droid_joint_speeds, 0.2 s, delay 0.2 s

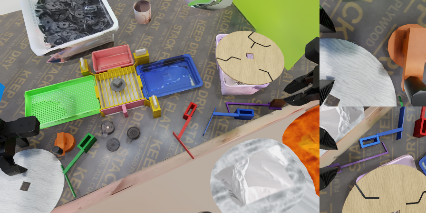R joints -93 -106 91 -124 -35 50 61, 333 -464 128, 22 26 -94, 77 -64 0, 31. L joints -111 53 -136 -87 24 17 -64, 464 378 8, -12 1 -99, -99 9 12, 79. Camera 169 21 705, 41 -15 -90, -34 -94 0

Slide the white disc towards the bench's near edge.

[0.00, 0.00, 0.00, 0.00, 0.00, 0.00, 0.00, 0.66, -0.07, 0.11, -0.04, -0.20, -0.04, 0.09, 0.02, 0.15]
